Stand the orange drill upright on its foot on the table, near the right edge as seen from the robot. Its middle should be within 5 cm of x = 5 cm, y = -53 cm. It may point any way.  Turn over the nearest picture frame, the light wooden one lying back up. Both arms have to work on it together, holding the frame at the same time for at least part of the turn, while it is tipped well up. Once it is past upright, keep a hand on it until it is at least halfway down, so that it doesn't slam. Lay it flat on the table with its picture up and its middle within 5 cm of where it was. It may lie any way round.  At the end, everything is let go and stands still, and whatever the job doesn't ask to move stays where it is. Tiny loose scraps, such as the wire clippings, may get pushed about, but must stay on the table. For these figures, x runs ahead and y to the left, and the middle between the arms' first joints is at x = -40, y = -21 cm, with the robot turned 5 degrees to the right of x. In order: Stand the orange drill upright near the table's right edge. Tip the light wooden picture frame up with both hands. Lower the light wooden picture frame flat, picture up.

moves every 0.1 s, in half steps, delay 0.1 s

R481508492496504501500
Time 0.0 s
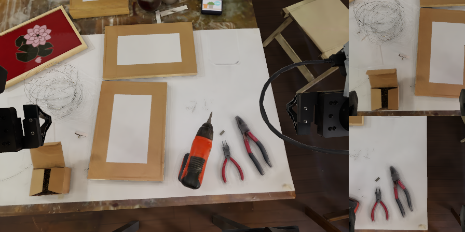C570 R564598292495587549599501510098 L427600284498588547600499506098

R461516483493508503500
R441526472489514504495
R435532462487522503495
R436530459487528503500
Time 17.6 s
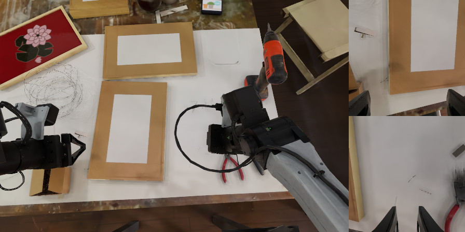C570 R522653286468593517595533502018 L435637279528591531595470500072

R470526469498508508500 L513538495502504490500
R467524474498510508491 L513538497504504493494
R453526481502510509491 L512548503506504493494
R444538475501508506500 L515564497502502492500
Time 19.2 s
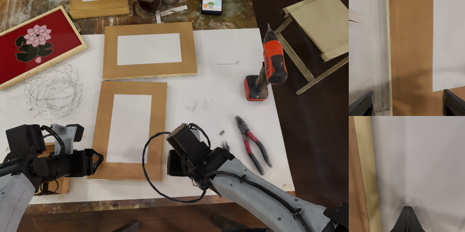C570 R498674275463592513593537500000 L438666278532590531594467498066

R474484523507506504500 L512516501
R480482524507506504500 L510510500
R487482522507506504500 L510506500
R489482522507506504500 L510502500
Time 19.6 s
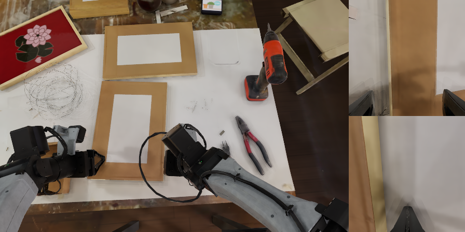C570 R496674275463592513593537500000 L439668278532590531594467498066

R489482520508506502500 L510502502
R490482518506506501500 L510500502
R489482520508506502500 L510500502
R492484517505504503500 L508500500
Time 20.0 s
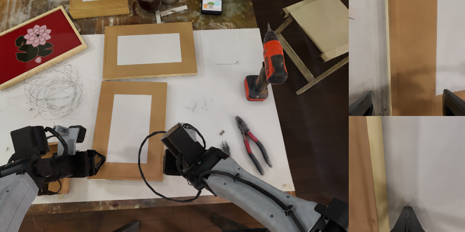C570 R495673276463592514593537499000 L439668278532589531594466498066

R498490510 L506500499
R499492506
R499492506
R499494506
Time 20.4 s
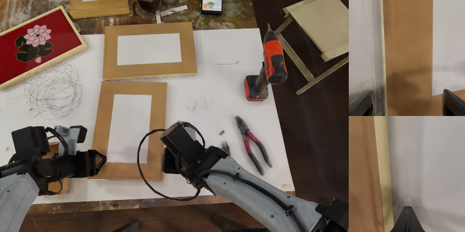C570 R495673277463592516593538499000 L440668278534589531594465498066

R499494504
R500496502
R500496502
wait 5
R492500500 L506506501
R488506499 L514512501
R485510501 L519514498
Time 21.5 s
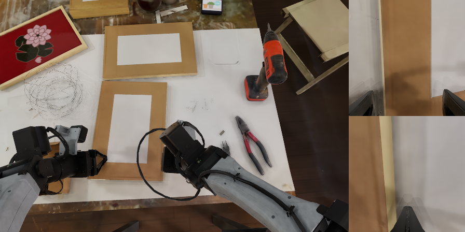C570 R494672278462591517592539499000 L441669278534588532594465497066

R486516497 L517512496
R484520490495496497500 L526506494498500491500
R483522484492494498500 L539500492498504483500
R478518479491492502500 L552494489500508475500
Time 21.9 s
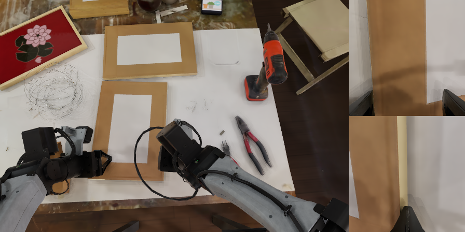C570 R492671279460590518591540499000 L443671278534588532594465497066

R469514472488488506500 L565488486499512467500
R461510466488486509500 L577482485501514461500
R449506462484482515500 L588476481500516455500
R446502459484480517500 L588456485502516455500
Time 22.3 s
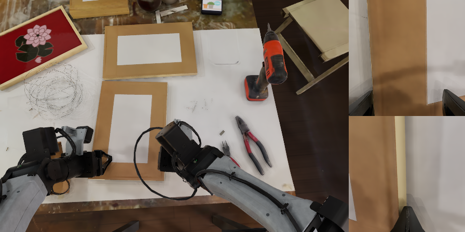C570 R492672279461590518592540499000 L443671278534588532594465498066

R444502456483480519500 L588436491506518454500
R446502457483480519500 L591406490504518454500
R446500459483480519500 L593380497506516454500
R448498457483480519500 L602366503511516453500
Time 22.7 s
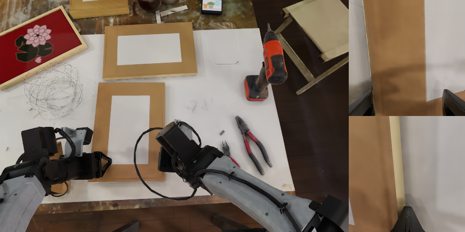C570 R492673279462591518592539499000 L444667276534590528594465499066

R448498459483480519500 L599392506513516452500
R450498460483480521500 L604392503511514451500
R448496459483480521500 L604404501509516451500
R452496460485480521500 L613388497515512452500
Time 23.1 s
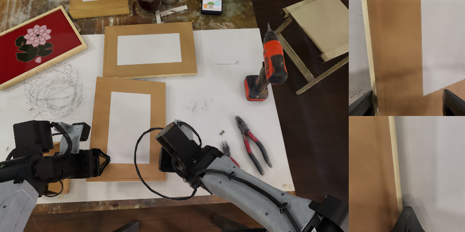C570 R493673279463591518593538498000 L446657275532591528594467500066

R455496463485480521500 L623384493519510453500
R453496463485480521500 L617398492517512451500
R451494462485480521500 L611418491512514447500
R457492465486482524500 L618420486509514453500
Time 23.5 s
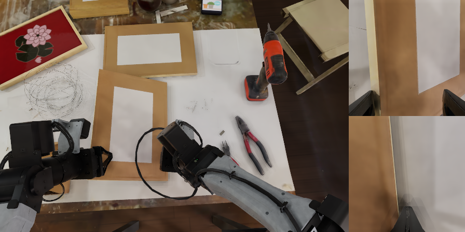C570 R494673279464592518593537498000 L450647276529589536595469501066

R464492469488484526500 L634406481512512458500
R462492469488484526500 L628416480508516455500
R456488467488484526500 L608444476499516452500
R464486471490484526500 L611456472497514460500
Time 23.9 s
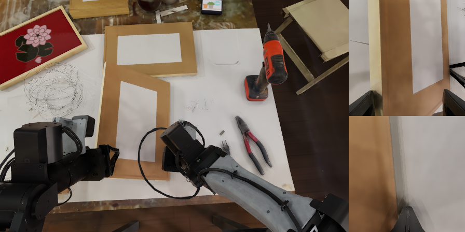C570 R495674279463591518593538498000 L456637277527585545595470500066

R471486475491486529500 L630448470501510467500
R469486472492486527500 L624456469498512465500
R475488474492486525500 L624464469495508466500
R483492478492488525500 L624478471496504474500
